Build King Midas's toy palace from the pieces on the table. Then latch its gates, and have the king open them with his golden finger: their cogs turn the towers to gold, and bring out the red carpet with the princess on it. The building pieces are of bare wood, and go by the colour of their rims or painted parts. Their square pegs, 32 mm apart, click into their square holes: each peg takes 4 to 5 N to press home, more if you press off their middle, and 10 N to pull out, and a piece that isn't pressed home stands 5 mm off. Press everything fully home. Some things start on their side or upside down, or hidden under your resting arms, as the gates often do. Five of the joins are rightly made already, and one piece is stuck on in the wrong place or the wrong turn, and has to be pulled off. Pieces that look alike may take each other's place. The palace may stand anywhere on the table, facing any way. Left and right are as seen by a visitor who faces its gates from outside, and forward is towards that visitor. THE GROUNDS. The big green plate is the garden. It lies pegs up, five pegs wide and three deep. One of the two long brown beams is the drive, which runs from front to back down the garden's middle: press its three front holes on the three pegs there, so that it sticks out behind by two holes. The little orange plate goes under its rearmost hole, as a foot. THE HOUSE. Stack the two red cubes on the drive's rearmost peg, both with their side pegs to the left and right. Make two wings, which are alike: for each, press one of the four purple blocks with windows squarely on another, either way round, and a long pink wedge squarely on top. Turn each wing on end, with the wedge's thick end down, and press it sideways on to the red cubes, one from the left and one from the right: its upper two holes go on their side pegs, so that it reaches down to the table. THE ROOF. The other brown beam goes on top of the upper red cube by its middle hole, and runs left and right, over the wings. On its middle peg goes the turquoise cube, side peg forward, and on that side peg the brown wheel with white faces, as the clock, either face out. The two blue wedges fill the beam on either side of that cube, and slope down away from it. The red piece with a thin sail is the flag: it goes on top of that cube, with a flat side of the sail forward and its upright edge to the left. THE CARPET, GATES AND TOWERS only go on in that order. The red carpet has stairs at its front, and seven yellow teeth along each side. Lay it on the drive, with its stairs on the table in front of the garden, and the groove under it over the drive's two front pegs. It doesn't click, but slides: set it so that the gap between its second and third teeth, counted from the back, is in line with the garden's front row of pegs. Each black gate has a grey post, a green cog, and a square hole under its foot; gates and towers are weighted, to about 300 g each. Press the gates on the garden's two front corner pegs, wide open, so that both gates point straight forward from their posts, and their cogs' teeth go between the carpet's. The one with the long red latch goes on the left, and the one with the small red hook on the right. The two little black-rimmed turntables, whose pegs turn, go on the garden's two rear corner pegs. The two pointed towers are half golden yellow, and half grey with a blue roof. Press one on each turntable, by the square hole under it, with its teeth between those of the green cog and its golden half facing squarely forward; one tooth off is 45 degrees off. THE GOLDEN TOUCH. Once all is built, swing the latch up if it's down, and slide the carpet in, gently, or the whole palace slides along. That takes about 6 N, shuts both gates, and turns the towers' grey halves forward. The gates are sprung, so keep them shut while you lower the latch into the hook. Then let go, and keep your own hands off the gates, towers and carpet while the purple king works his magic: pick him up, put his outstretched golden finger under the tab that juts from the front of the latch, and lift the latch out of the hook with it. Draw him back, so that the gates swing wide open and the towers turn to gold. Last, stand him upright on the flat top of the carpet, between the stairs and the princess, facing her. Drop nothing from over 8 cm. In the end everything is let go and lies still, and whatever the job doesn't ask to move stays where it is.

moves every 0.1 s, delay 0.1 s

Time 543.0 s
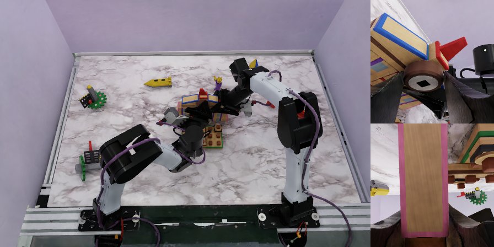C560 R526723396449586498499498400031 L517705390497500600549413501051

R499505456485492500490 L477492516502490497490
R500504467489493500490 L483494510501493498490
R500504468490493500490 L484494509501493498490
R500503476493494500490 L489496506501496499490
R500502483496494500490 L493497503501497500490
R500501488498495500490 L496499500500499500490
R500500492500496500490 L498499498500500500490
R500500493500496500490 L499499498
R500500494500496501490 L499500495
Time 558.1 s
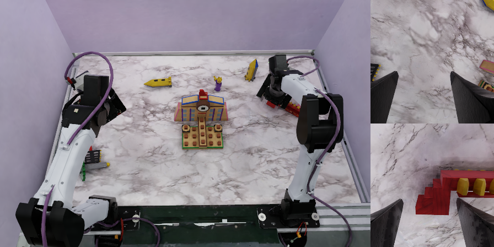C560 R594734413526588538582500443071 L440690372478572566583479551069

R505506500500504498500
R505506500500504498500
R505506499500504498500
R505506499500504498500
R505506499500504498500
R505506500500504498500
R505506499500504498500
R505506499500504498500
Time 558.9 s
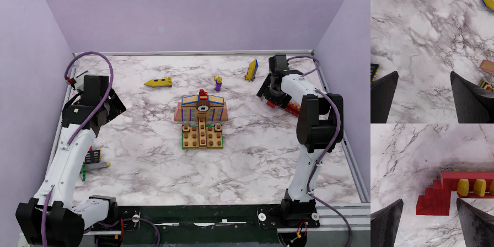C560 R594734413527588539582500443071 L440690372478572566583479551069

R505506499500503498500
R504506500500503498500
R504505500500503498500
R504505500500503498500
R504505500500503498500
R504505500500503498460 L511501506502503496515
R504505500500503498460 L522501513504507492515
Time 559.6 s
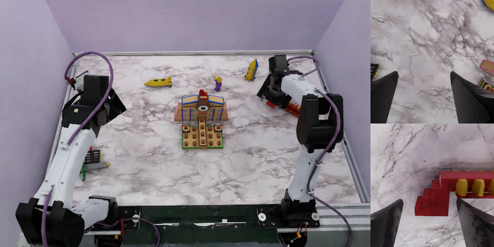C560 R594734413528588539582500442066 L440690372478572566583479551071

R503505500500503499460 L536501519507511488511
R503505500500502499462 L546502522509513485500
R502505499499501499462 L541503517508511487500
R502505499499501499462 L544504515507512485500
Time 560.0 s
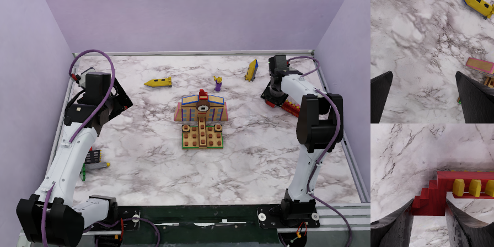C560 R595735413529588539581500441038 L446689377489569572585469542083

R502505499 L546504514507513484500
R502505499 L540504512506512486500
R502505499 L545503510506513486500
R502505499 L548501509506515485500
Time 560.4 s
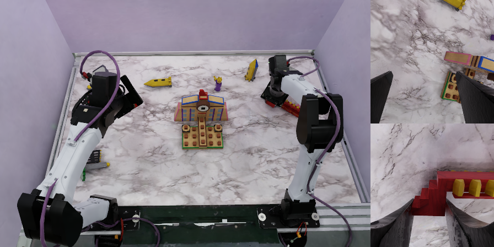C560 R595735413529588539580500441038 L457689381505564577585456531083

R501504499 L542500506505513487500
R501498499 L545500503505514485500
R501491499 L548498502506515484500
R501491499 L541499500504513487500
